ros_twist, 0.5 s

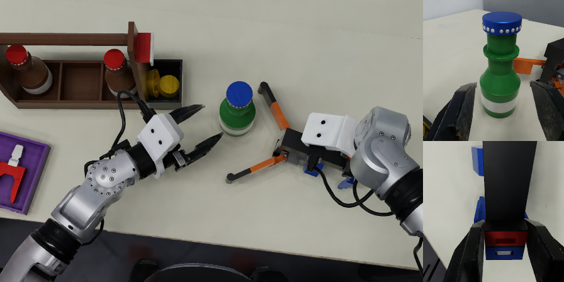R 300 -190 82, -1 1 -100, 97 -24 -1, 32. L 332 36 97, 64 -75 -19, -76 -65 1, 47. Camera 80 3 967, 25 3 -97, 11 -99 0

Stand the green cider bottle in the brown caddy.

right_twist: {linear: {x: 0.000, y: 0.001, z: 0.003}, angular: {x: -0.01, y: 0.00, z: 0.03}}
right_gripper: {position: 0.049}
left_twist: {linear: {x: 0.058, y: -0.069, z: -0.017}, angular: {x: 0.00, y: 0.00, z: 0.00}}
left_gripper: {position: 0.048}
